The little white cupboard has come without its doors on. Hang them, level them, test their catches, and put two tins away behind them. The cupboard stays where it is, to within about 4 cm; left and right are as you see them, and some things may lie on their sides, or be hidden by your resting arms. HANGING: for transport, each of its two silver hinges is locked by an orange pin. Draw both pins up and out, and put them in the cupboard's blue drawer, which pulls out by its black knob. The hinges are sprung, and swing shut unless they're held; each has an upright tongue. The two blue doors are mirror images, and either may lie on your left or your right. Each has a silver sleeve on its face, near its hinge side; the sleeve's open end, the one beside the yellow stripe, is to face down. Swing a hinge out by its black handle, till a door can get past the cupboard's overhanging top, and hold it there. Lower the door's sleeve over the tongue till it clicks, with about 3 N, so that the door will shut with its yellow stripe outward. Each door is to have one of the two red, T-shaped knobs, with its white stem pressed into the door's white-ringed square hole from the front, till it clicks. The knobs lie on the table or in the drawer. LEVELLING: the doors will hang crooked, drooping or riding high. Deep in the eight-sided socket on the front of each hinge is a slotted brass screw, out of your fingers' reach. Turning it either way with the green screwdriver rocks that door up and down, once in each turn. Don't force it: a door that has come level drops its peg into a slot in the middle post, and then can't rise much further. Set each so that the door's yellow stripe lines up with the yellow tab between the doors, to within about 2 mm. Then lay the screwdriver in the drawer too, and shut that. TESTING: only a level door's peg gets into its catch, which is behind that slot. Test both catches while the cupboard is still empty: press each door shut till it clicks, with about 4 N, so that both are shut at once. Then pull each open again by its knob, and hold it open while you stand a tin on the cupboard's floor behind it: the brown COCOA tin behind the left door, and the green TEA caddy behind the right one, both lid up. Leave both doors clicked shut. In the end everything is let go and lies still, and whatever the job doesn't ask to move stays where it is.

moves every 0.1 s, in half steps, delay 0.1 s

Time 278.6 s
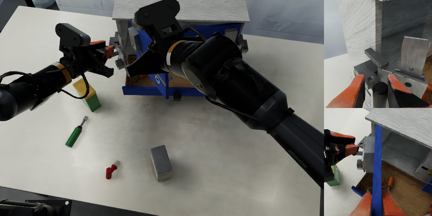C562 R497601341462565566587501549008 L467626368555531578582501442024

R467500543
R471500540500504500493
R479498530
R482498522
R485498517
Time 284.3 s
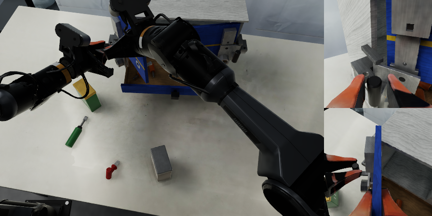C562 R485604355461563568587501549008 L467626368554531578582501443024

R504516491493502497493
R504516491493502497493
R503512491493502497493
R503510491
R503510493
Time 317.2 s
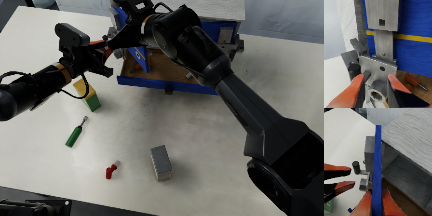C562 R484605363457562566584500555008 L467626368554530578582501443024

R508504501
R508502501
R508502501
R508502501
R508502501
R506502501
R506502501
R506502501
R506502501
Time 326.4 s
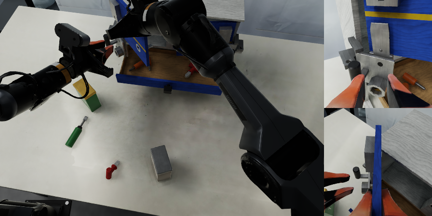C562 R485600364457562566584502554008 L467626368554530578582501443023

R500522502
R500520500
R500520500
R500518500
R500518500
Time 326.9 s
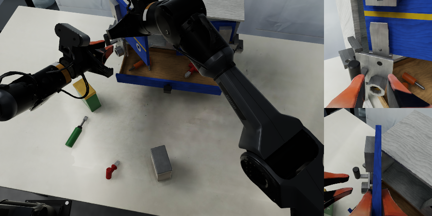C562 R485600365457562566584501554008 L467626368554530578582501443023

R500516500
R500514498
R502510498
R502508498
R502508498
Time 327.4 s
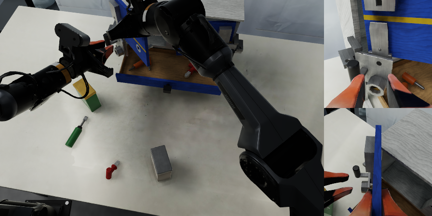C562 R485601365457562565584501554008 L467626368554530578582501443023

R502506498
R500504498
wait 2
R500504500
R500508502
R499510504
R499512506
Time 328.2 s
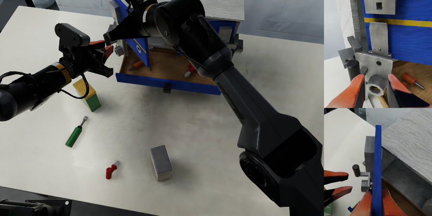C562 R485602365457563565584501554008 L467626368554530578582501443023

R499512508
R499510508
R499512508
R499516508
R501520506
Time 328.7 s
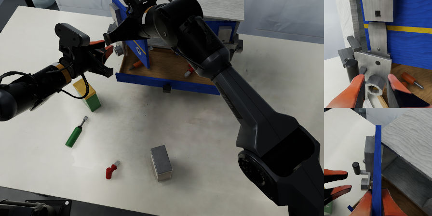C562 R485604365457564564584501555008 L467626368554530578582501443023

R501522504
R503516504
R503514504
R503512504
R503512504
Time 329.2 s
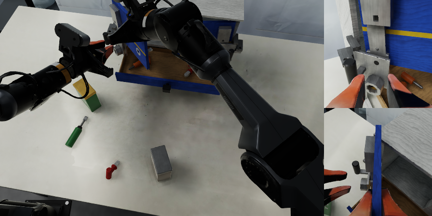C562 R485605366457562565584501555008 L467626368554530578582501443023

R503512504
R503512504
R502512502
R502512502
R502512502
R502510502
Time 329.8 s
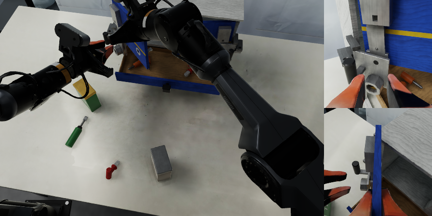C562 R485605366457562566584501554008 L467626368554530578582501443023

R502510502
R502510502
R502510502
R502510502
R502508500
R502508500
R502508500
R502508500
R502508502
R502508500
R502508500
R502508500
R502508500
R502508500
R502502502
R503496504
R503492506
R503488508
R503494506
R503502504
R502506502
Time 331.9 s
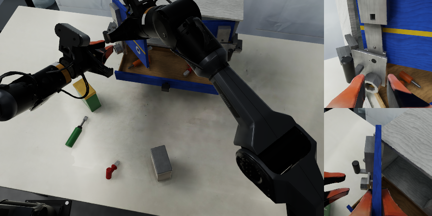C562 R484605367457563565584501554008 L467626368554530578582501443023

R504510501
R504510499
R504508497
R504508497
R504508497
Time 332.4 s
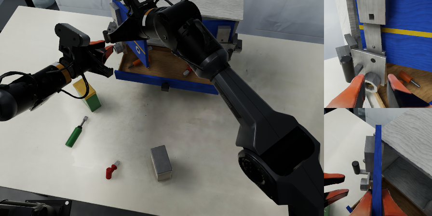C562 R484605367457562566584501554008 L467626368554530578582501443023

R504506497
R504506497
R504506497
R504506497
R504506497
R504506497
R504506497
R504506499
R504506499
R502506498
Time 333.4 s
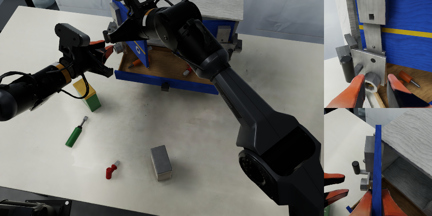C562 R485605367456561566584501554008 L467626368554530578582501443023

R502506498
R502500502
R503494504
R501488506
R499484508
R501492506
R501500506
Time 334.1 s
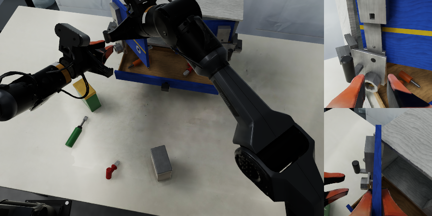C562 R485605367457563564584501555008 L467626368554530578582501443023

R501506506
R501510504
R501508504
R501508504
R501506504
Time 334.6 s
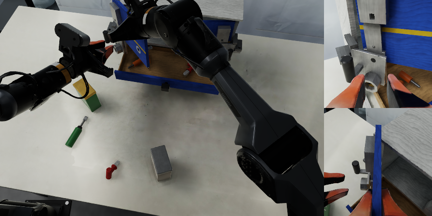C562 R485605367457562565584501555008 L467626368554530578582501443023

R501506504
R501506504
R501506504
R501506504
R501506504
R501506504
R501506504
R501506504
R501506504
R501506504
R501498504
R500490502
R500482502
R500476500
R498478500
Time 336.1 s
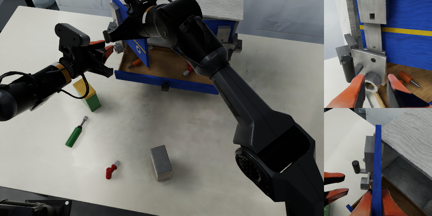C562 R485605367457564564584501555008 L467626368554530578582501443023

R500480500
R500480500
R498480502
R498480500
R498480500
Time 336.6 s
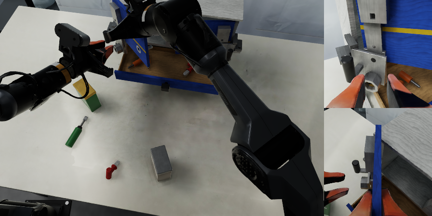C562 R485605367458564564584501555008 L467626368554530578582501443023

R498482500
R498482502
R498484500
R498484500
R498486500
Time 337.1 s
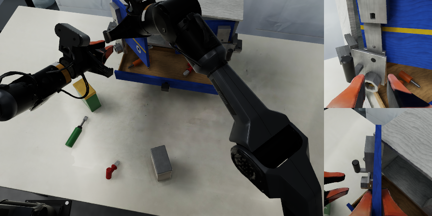C562 R485605367458565564584501555008 L467626368554530578582501443023

R498486500
R498486502
R500488502
R500488500
R500488502
R500490502
R500490502
R500490502
R500492502
R500492500
R500492502
R500492502
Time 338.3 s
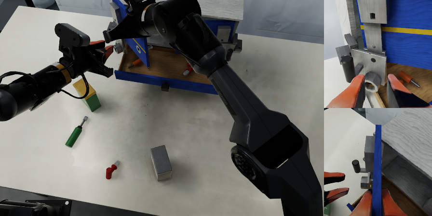C562 R485605367458564564584501554008 L467626368554530578582501443023

R498492500
R500492500
R500492500
R498494500
R498494500
R500494500
R500494500
R500494502
R500494502
R500496500
R500496500
R500496500
R500496500
R500496500
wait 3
R502492498 L489498516500496500514
R503484493 L475494531500490500514
R506480491 L467490545500488502507
R508476488 L468484548500486502500
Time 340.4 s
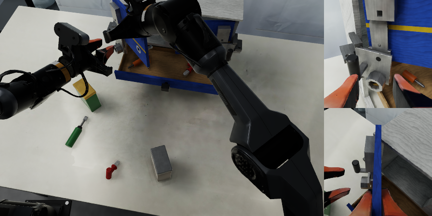C562 R485604367458564564584501554008 L464627371552532580584501445037

R506480487 L477486539500490500500
R500490488 L492492532500494498500
R496500489 L501496530
R492504489497494496493 L507498527
R492504489497494496493 L506496519
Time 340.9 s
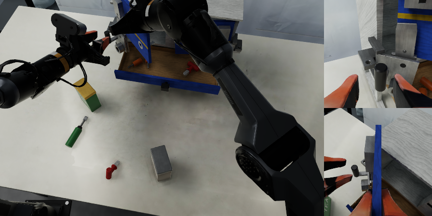C562 R487600367458563566585502553008 L461627377548532582586501449037

R494504489499496496493 L509494517
R492506489499496496493 L513494516
R490506490 L515494518
R490508492 L514494520
R490506492 L511494518
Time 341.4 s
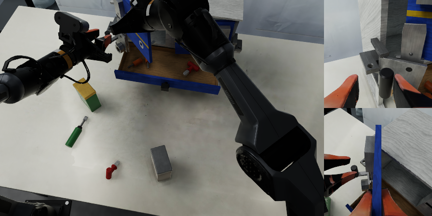C562 R487600367458563566585501553008 L463628380548532582586500449037

R490506492 L508492513
R492506491 L506492509
R492506491 L505492505504498499463
R493506493 L503490506504498499463
R495502495 L499492506502498500478
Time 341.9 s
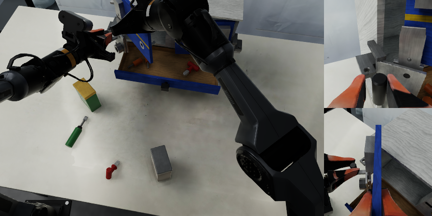C562 R487601367458563565585501553008 L465628381548532582586501449015

R495500497 L497492507502498500486
L497492505502498500486
L497494505502500500486
L497494505
L497494505
L497494505
L499494504
L498494502
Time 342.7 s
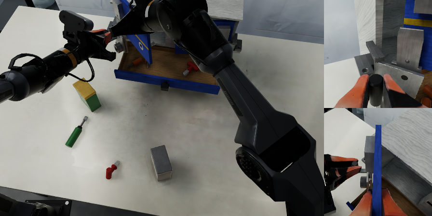C562 R487601367458563565584501554008 L465628381548532582586500449015

L498494502
L498494500
L498496500
L498496500
L498496500
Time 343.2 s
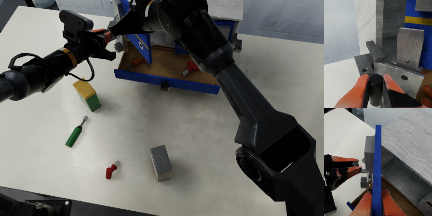C562 R487600367458563565584501554008 L465628381548532582586500449015

L498496500
L498496500
L498496500
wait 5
R506502491
R515500483
R525498469
R529486460
R531480450
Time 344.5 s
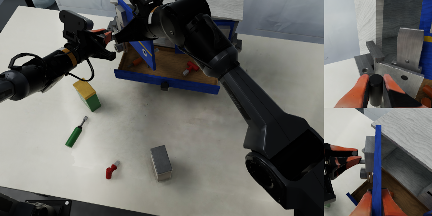C562 R490603362459566563584500554008 L465628381548532582586500449015

R531480446505500505493
R524482441503506504493
R517486436503512504493
R505486436503518504493
R499486441503520504493
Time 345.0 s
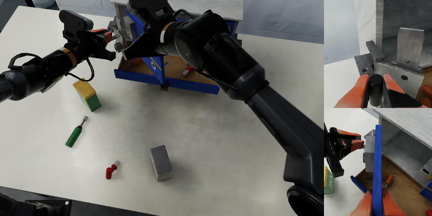C562 R495602349462566565587500550008 L465628381548532582586500449015

R498486454503518504493
R503490471501514504493
R506494475500512502493
R510498478498512500493
R510498478498512500493
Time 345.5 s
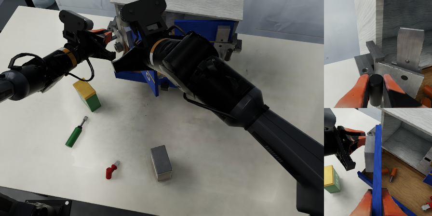C562 R493600342467565569591501542008 L465628381548532582586500449015

R508498476500510500493
R506496479500508500493
R507496481500508500493
R509496480500508500493
R509498484500508500493
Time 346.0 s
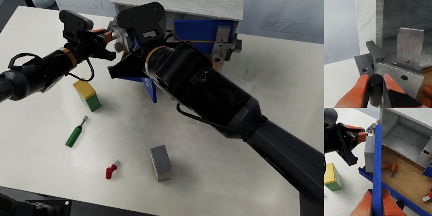C562 R492600338470565570592501538008 L465628381548532582586500449015

R510498490500506498493
R509498496
R510498498
R510496500
R508494501
